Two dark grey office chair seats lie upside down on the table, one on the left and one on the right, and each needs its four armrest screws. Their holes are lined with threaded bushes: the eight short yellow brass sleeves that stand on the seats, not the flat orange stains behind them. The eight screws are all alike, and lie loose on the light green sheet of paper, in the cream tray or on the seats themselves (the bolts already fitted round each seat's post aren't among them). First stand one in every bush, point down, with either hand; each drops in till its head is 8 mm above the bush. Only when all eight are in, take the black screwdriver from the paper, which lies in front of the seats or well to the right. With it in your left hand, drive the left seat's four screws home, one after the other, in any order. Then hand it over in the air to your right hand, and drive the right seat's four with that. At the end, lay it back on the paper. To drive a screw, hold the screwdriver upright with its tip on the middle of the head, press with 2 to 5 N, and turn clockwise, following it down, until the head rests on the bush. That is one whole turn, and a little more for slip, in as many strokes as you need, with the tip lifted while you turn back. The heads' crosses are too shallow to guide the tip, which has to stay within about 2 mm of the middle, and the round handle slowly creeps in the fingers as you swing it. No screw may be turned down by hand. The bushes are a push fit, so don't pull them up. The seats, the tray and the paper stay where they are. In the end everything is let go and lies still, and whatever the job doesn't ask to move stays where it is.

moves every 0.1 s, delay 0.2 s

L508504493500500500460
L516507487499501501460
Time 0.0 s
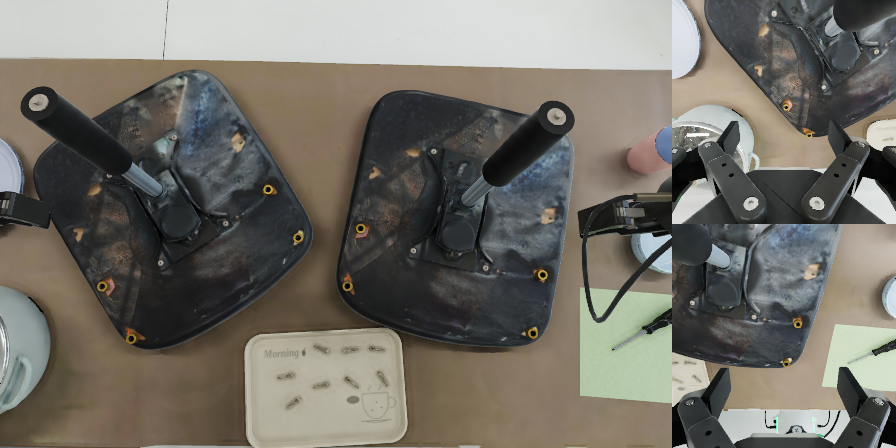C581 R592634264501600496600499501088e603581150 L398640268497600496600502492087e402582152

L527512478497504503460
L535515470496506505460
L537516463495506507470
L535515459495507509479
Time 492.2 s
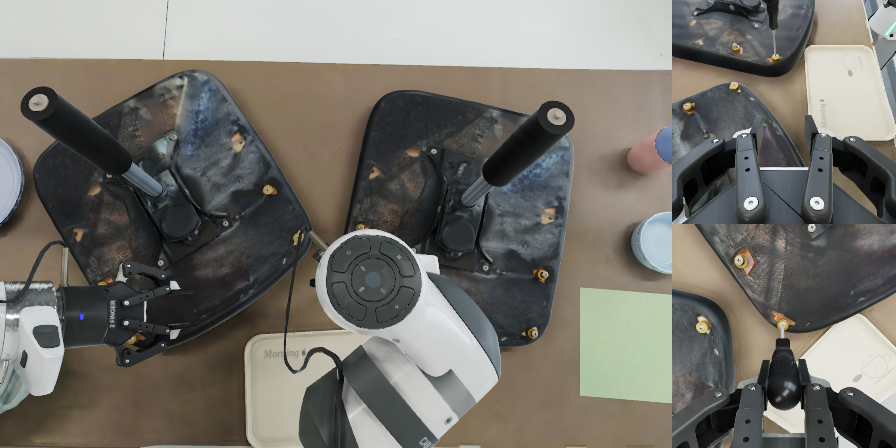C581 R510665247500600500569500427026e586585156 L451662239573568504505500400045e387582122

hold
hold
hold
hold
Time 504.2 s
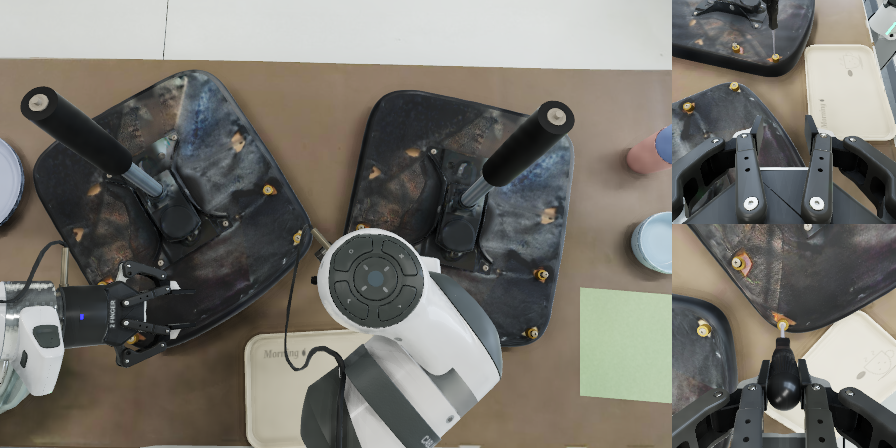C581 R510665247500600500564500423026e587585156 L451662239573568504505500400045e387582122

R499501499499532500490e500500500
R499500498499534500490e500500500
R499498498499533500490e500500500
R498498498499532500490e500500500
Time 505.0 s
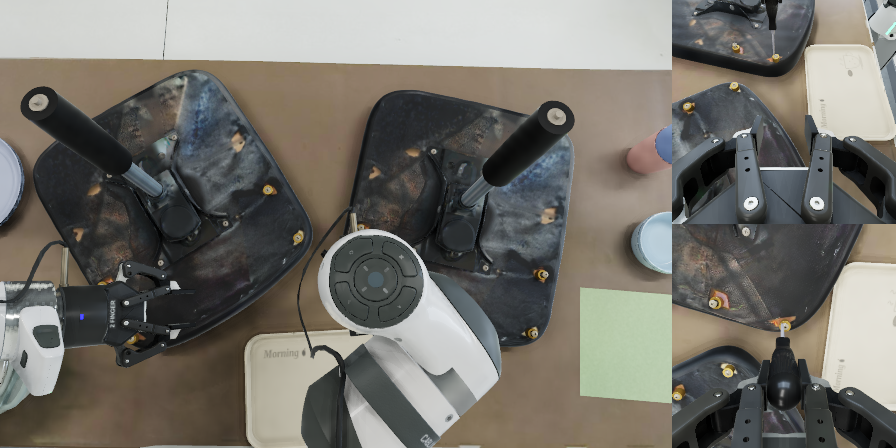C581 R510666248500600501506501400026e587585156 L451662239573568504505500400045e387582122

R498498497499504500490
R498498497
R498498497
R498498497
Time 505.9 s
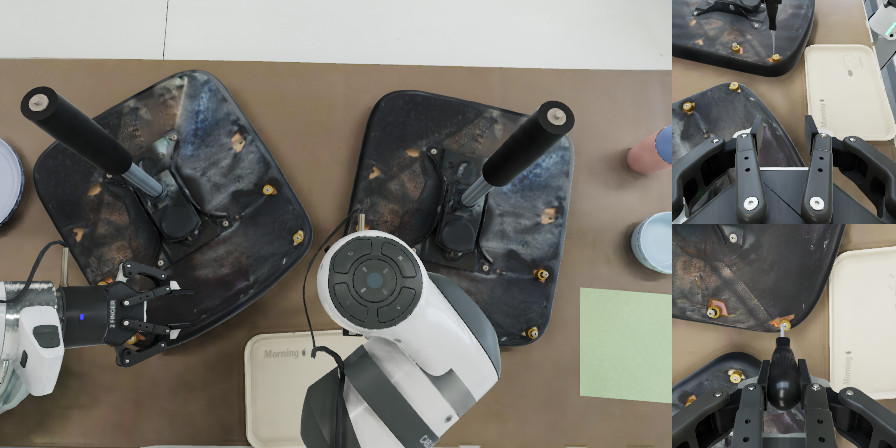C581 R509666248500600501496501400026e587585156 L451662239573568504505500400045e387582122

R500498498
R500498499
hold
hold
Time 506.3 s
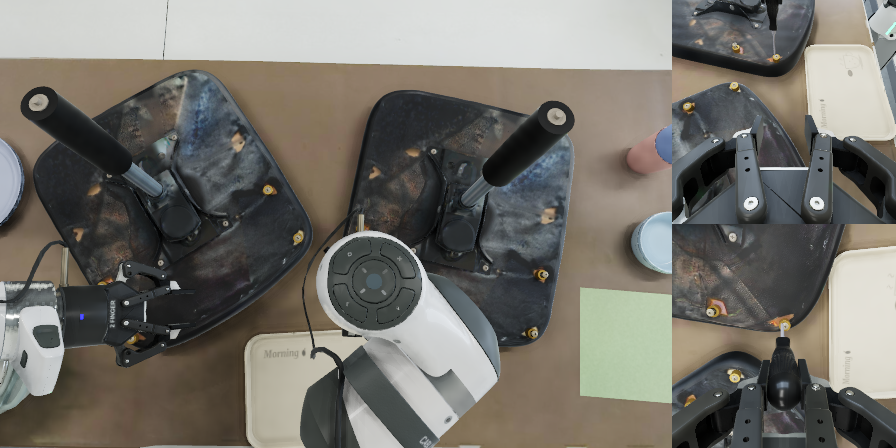C581 R509666247500600501496501400026e587585156 L451662239573568504505500400045e387582122

hold
hold
R499499502
R499499503
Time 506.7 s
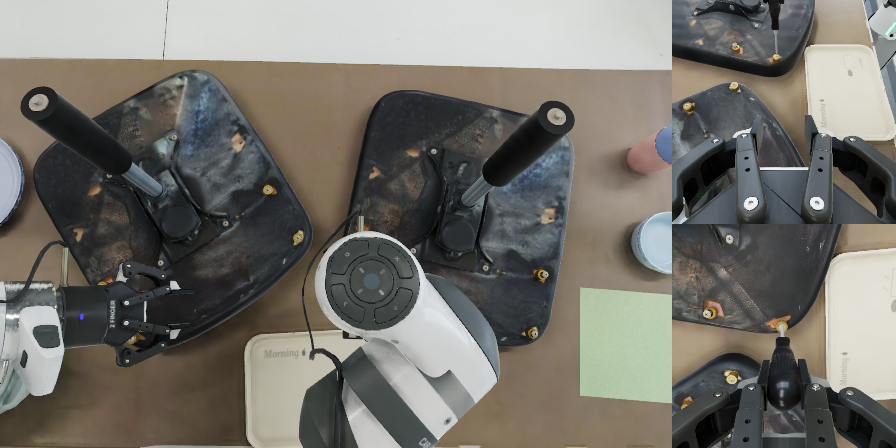C581 R510666246501600499496500400026e587585156 L451662239573568504505500400045e387582122

R499499503
R499489503
R499479503
R499480502
R500486501
R500495500
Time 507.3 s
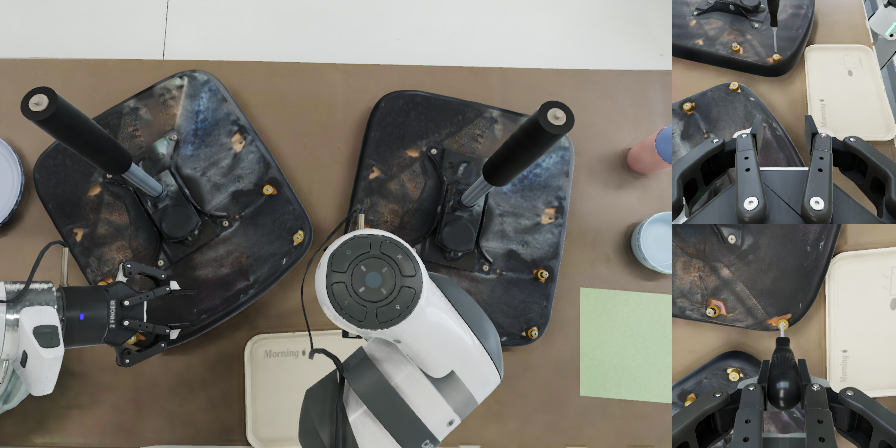C581 R509663247500600500496500400026e587585156 L451662239573568504505500400045e387582122

R501502499
R501503499500480500490
R501503499500460500490
R501504499500444500490
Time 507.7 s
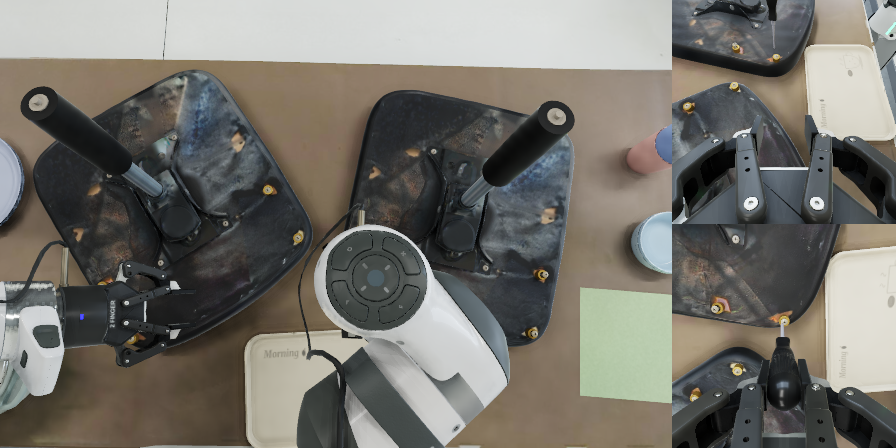C581 R509660247500600500497500400026e587585156 L451662239573568504505500400045e387582122

R501504499500437500490
R501506500500455500490
R501508500500473500490
R501509500500488500490
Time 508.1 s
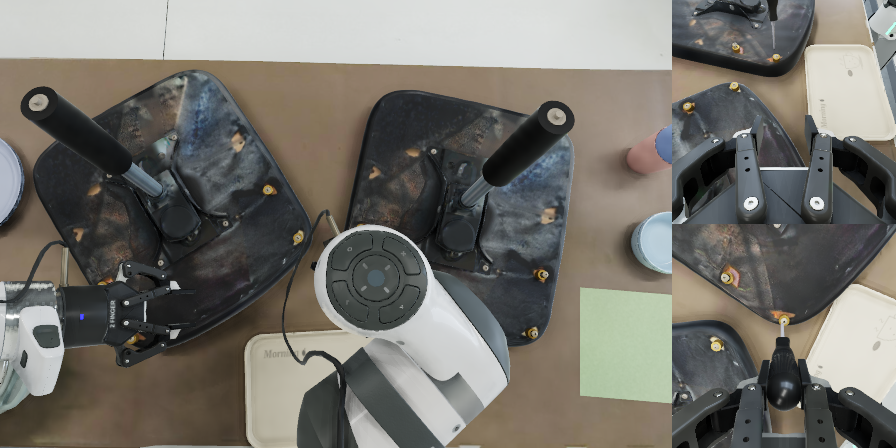C581 R509660247500600500546500411026e587585156 L451662239573568504505500400045e387582122

R500511500500493500490
R500511500500496500490
R500511501500496500490
R499510502500497500490
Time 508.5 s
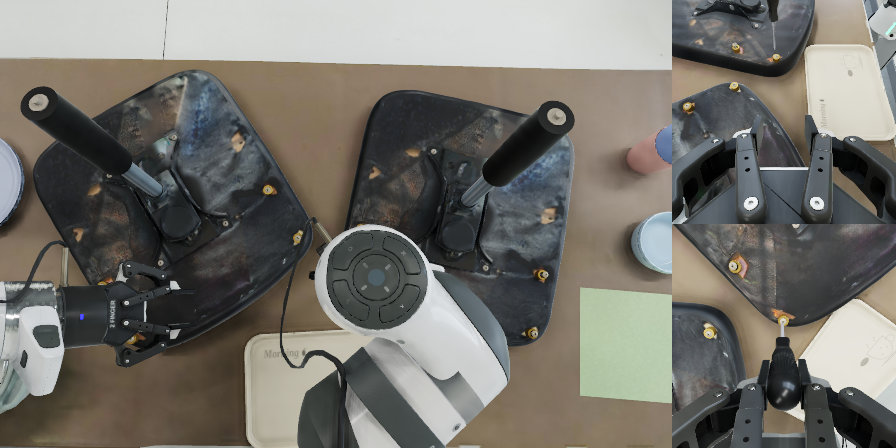C581 R509661247500600499558500419026e587585156 L451662239573568504505500400045e387582122

R499510503501497500490
R499510503501497500490
R499509503501497500490
R499509503501497501490
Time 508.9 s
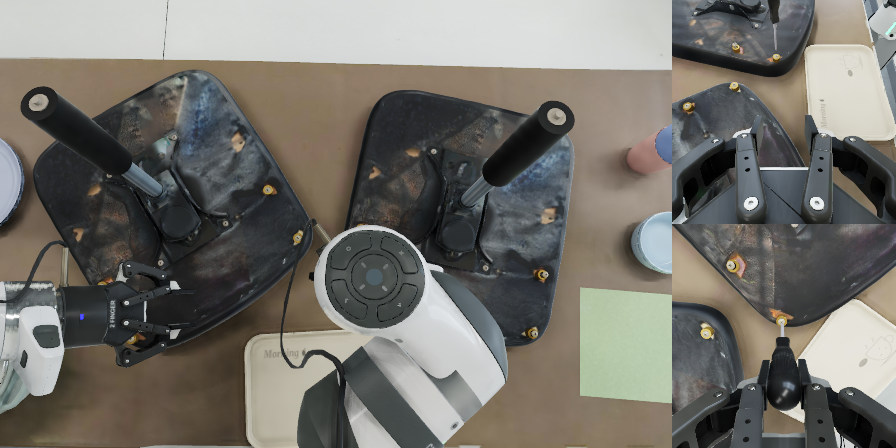C581 R509662247500600499558499419026e587585156 L451662239573568504505500400045e387582122

R499509503501497501490
R499509503501497501490
R499508503
R499506502
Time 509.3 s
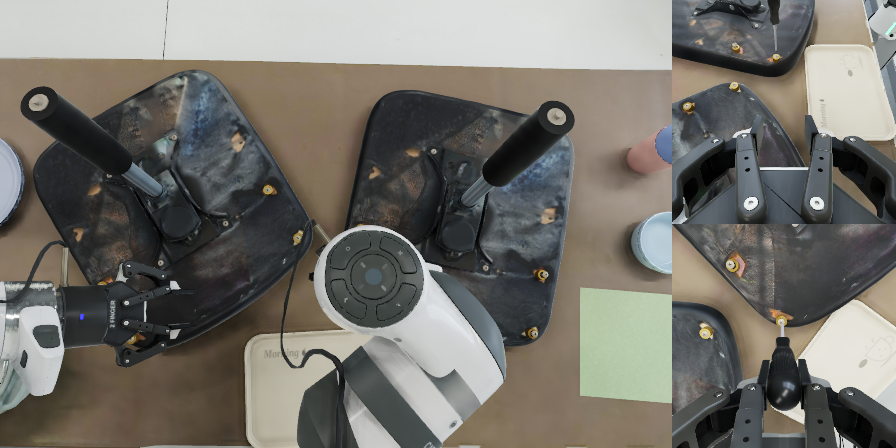C581 R509663247500600499559499419026e587585156 L451662239573568504505500400045e387582122

R499503501
hold
hold
R500500500
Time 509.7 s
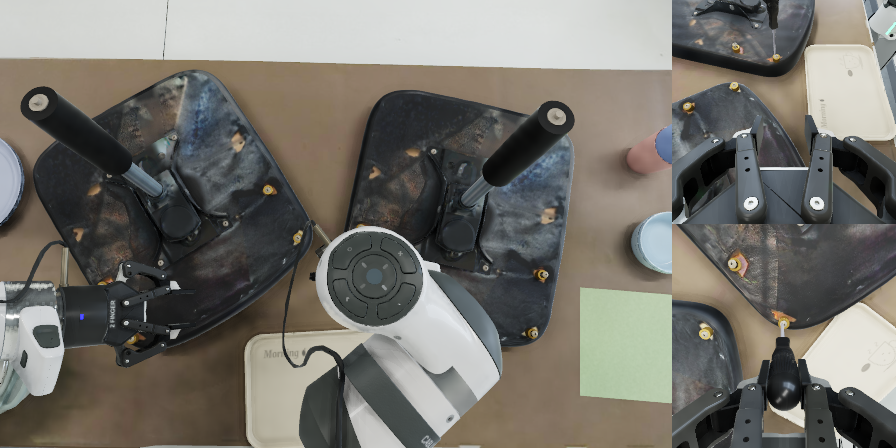C581 R509665247499600499561500420026e587585157 L451662239573568504505500400045e387582122

hold
hold
hold
R500501500
hold
hold
R500501500
R500501500
R500501500
R500502500
hold
hold
hold
R500501500
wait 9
R500495500
R500488500
R500486500
R500483500
R501482500
R501481499
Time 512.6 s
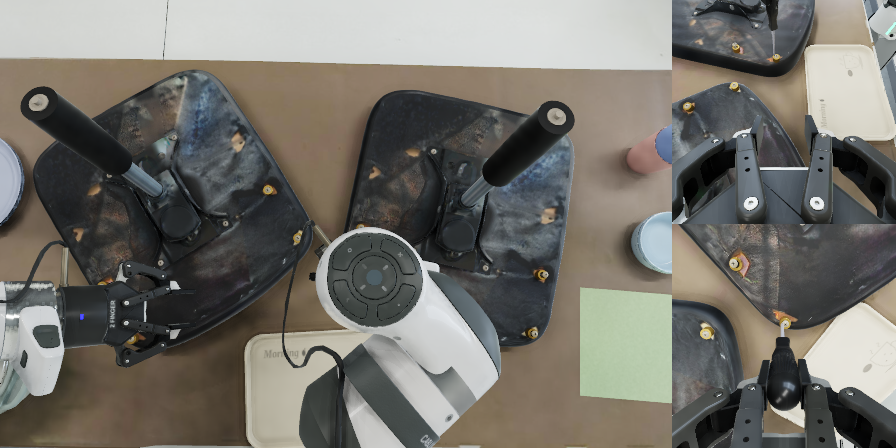C581 R509665248499600500561501420026e587585157 L451662239573568504505500400045e387582122

R502483498500477499490
R502486497500453499490
R503488497500438499490
R504489498500451499490
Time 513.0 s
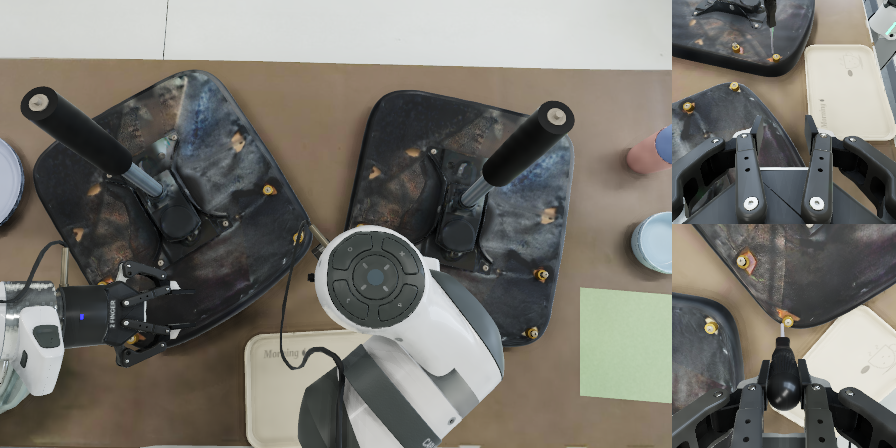C581 R508663248498600501569501428026e587585157 L451662239573568504505500400045e387582122

R504489498500447499490
R503489498500439499490
R503489498500432499490
R503489498500448499490
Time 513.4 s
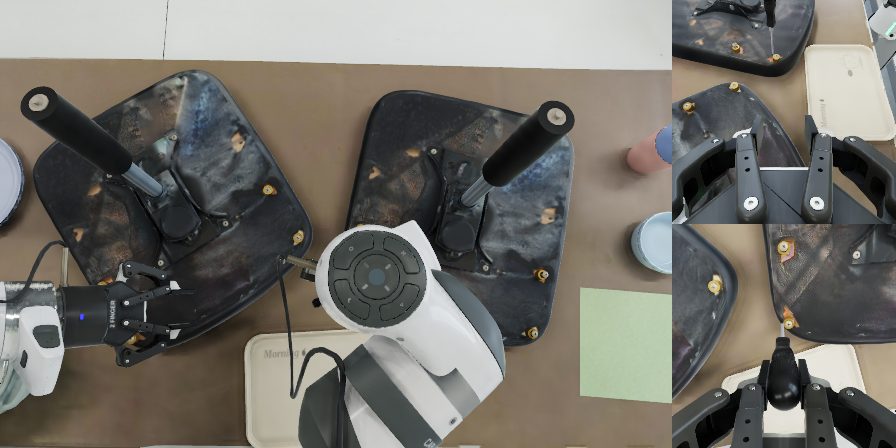C581 R508662248498600500597502477026e587585157 L451662239573568504505500400045e387582122

R503490498500445499490
R503490498501438499490
R503490498501431499490
R503490498501447499490
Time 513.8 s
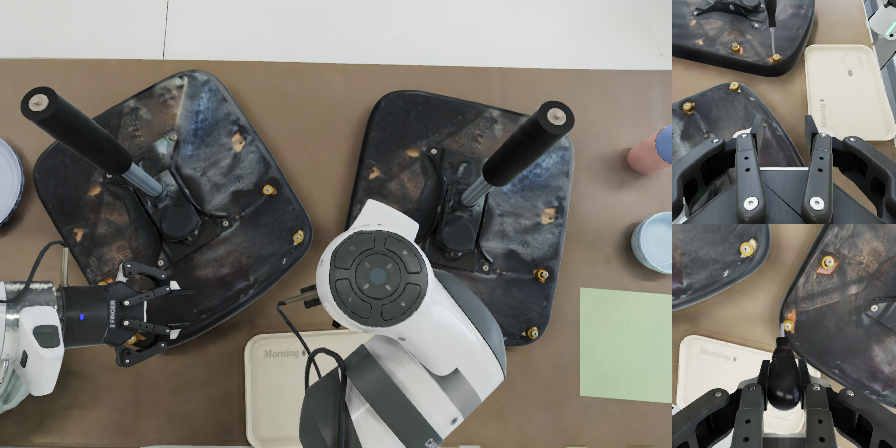C581 R508662248498600500593502537026e587585157 L451662239573568504505500400045e387582122

R503490499501445499490
R503490499501439499490
R503491499501432499490
R503491499501448499490
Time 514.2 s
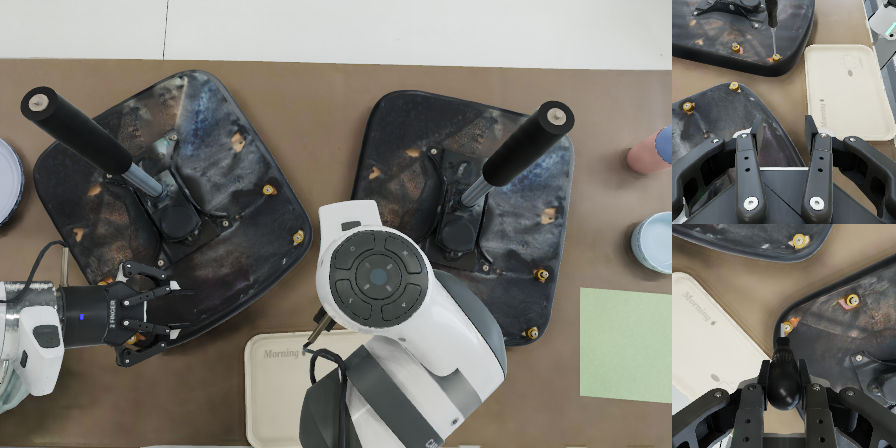C581 R508662248497600499554502584026e587585157 L451662239573568504505500400045e387582122

R503491499501446499490
R503491498501439499490
R514485496501450498490
R525479494501466498490
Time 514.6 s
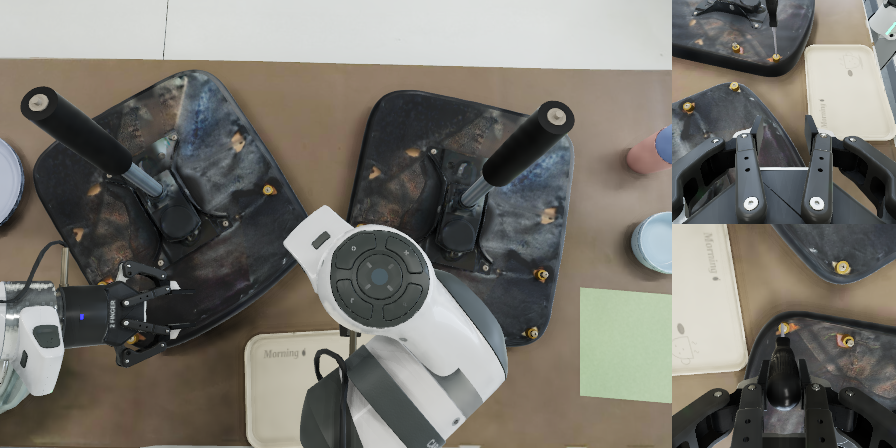C581 R508662248497600499496501600026e588585157 L451662239573568504505500400045e387582122

R539477490500479498490
R549477485500484498490
R554479480500486499490
R556483477500487499490
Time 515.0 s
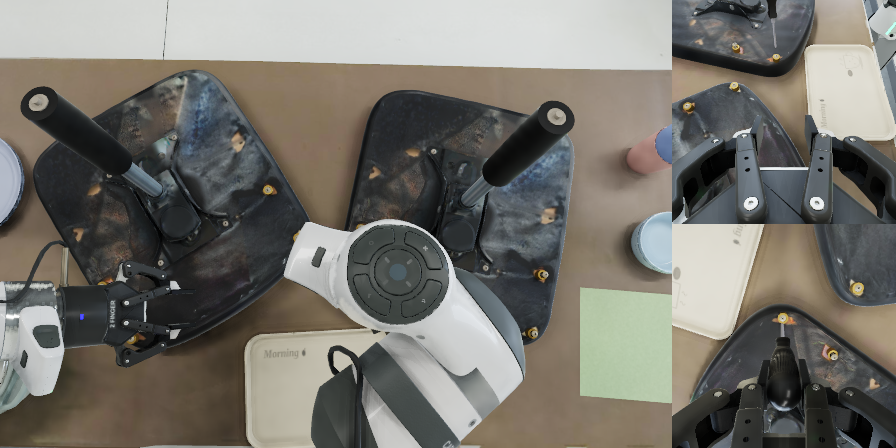C581 R513659249498600499459500591026e589584155 L451662239573568504505500400045e387582122

R557486475500487499490
R556488474500488500490
R555490474499488500490
R555490475499488500490
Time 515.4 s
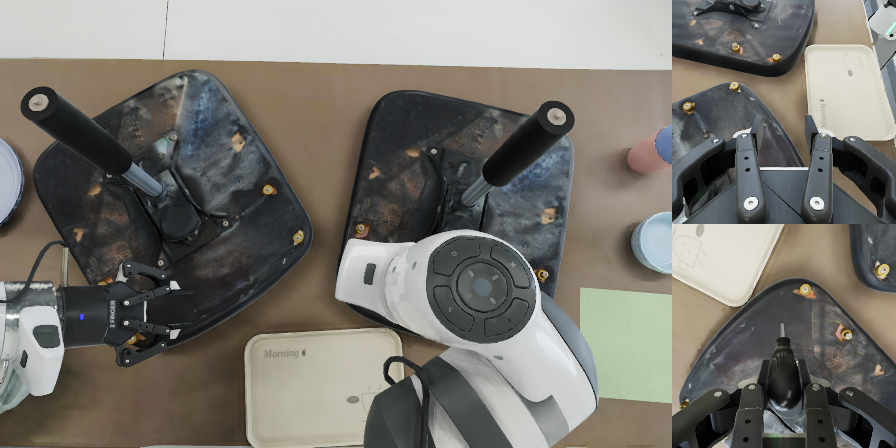C581 R527656246500600500447500585026e594581146 L451662239573568504505500400045e387582122

R554491476499488500490
R553491476499487501490
R552492476499487501490
R551492475500487501490
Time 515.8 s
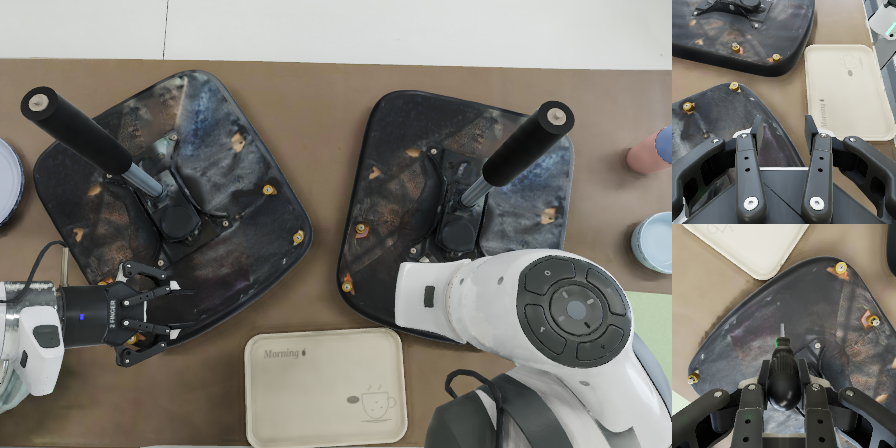C581 R542655243501600499436501577026e599580137 L451662239573568504505500400045e387582122

R551493475500488501490
R551493475500488501490
R551493475500487501490
R552494476500487501490
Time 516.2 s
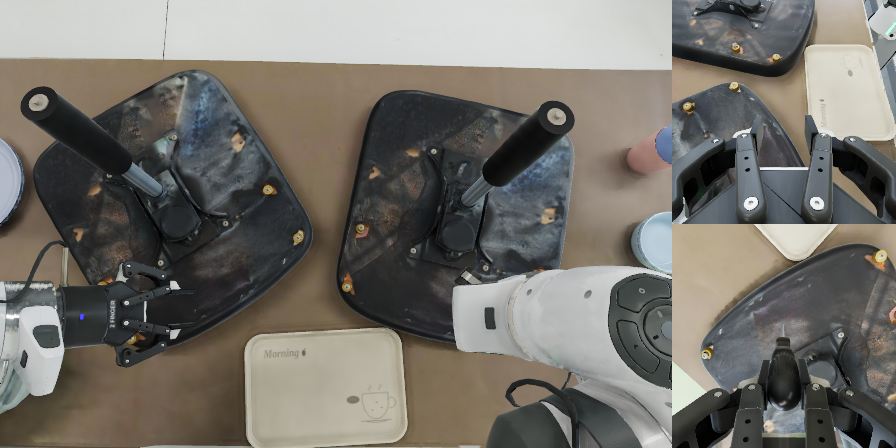C581 R556655239501600499427501568026e603579129 L451662239573568504505500400045e387582122

R553496476500487500490
R553496477500487500490
R554498477500487499490
R551499478501487499490
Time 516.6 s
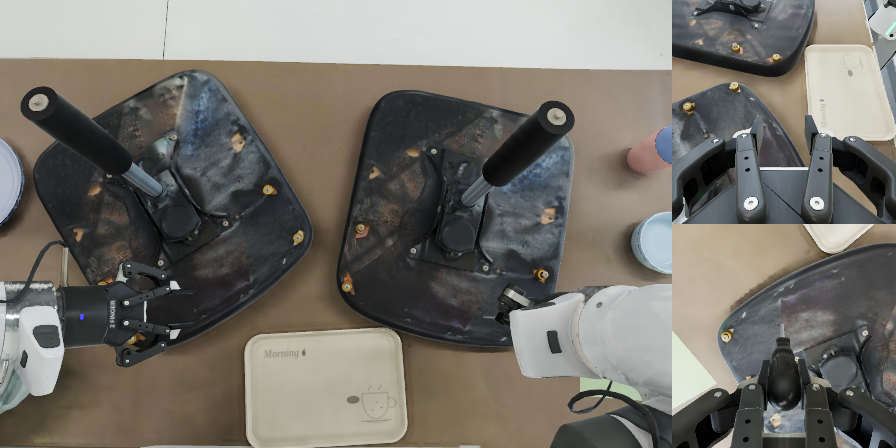C581 R570655235499600499419500558026e607580121 L451662239573568504505500400045e387582122

R546500479501489498490
R538499481501490498490
R532500484501492498490
R526501486501493499490
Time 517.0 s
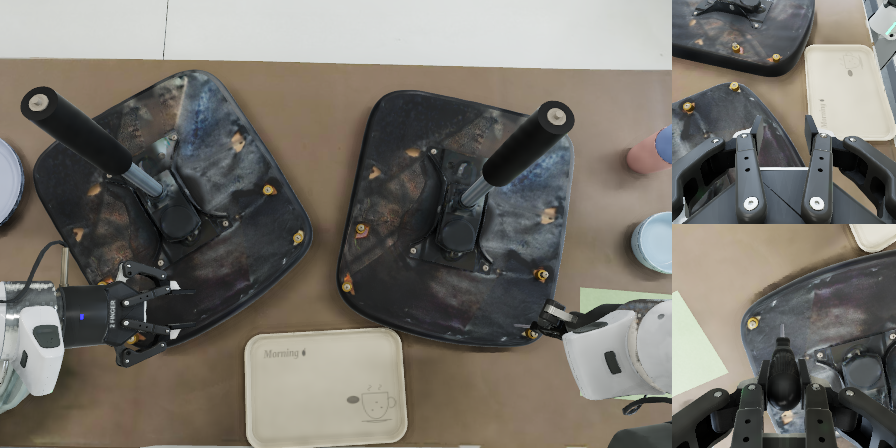C581 R583657232499600498412500548026e610581115 L451662239573568504505500400045e387582122

R523501488501494499490
R520501490501495499490
R517499491502496499490
R514499493502497499490
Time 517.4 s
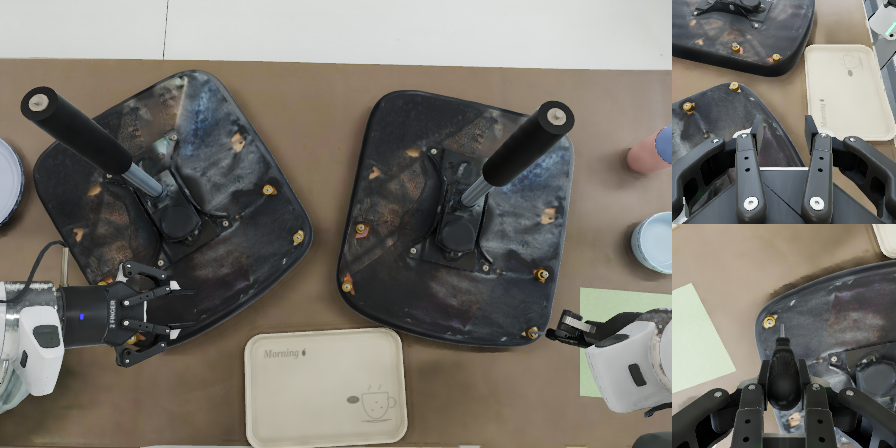C581 R589659229499600497410500543026e612582112 L451662239573568504505500400045e387582122

R512500494503498499490
R511499495503498499490
R509499495503498499490
R509499495503498499490
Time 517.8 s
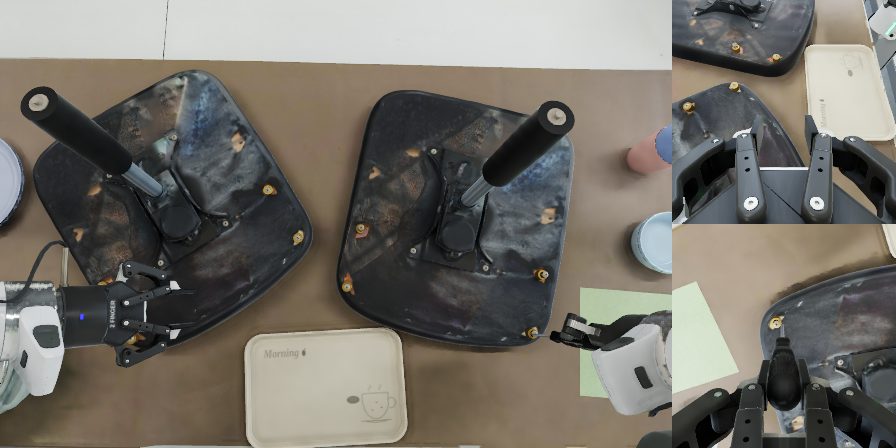C581 R591661228499600497409500541026e613582112 L451662239573568504505500400045e387582122

R508498495503499499490e512504490
R508497495503499499490e513504490
R506496495
R504494495
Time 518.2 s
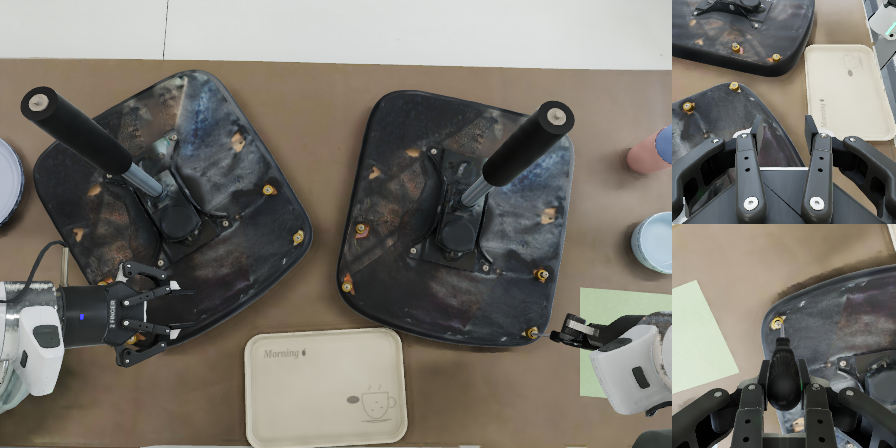C581 R592663228499600497409501541026e613582112 L451662239573568504505500400045e387582122

R503494495
R502493496
R503493496
R502494496
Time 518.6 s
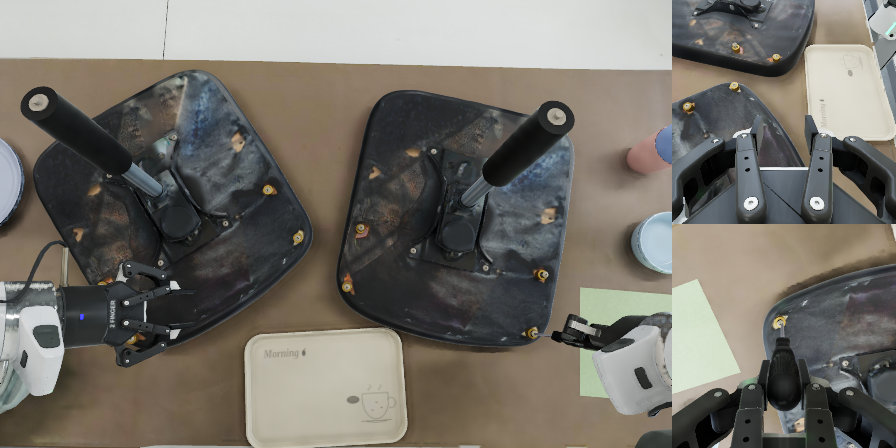C581 R593663228499600497409501540026e614582111 L451662239573568504505500400045e387582122

R501496496
R500498497
hold
hold
